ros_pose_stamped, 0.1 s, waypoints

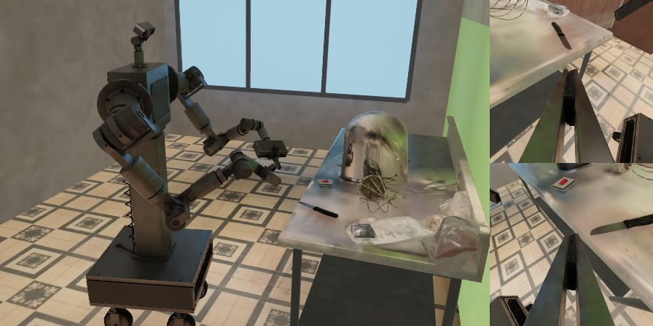R 639 -103 127, 55 59 -59, 65 -75 -14, 0. L 633 128 113, 40 -78 -48, -85 -52 13, 0. Base. Camera 701 -1959 891, -11 93 -34, 99 11 0
right_pose: {position: {x: 0.6394, y: -0.1027, z: 0.1266}, orientation: {x: -0.846, y: -0.283, z: -0.398, w: 0.214}}
right_gripper: {position: 0.0000}
left_pose: {position: {x: 0.6335, y: 0.1276, z: 0.1126}, orientation: {x: 0.767, y: -0.392, z: 0.411, w: 0.298}}
left_gripper: {position: 0.0000}
base: {forward: 0.0000, left: 0.0000, turn_left: 0.000}

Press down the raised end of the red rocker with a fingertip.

right_pose: {position: {x: 0.6395, y: -0.1029, z: 0.1265}, orientation: {x: -0.847, y: -0.281, z: -0.398, w: 0.214}}
right_gripper: {position: 0.0003}
left_pose: {position: {x: 0.6332, y: 0.1279, z: 0.1126}, orientation: {x: 0.768, y: -0.391, z: 0.411, w: 0.298}}
left_gripper: {position: 0.0003}
base: {forward: 0.0093, left: 0.0034, turn_left: 0.009}
